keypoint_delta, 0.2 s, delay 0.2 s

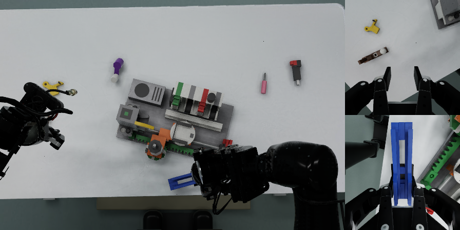R 85 1176 76, 0 100 0, -25 0 97, 33. L -313 1039 185, 0 98 18, 81 10 -58, 44. Camera 1243, 0 98 21, 100 0 0

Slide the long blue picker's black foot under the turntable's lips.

R501492501492501533508500469 L500500500497500502504501497
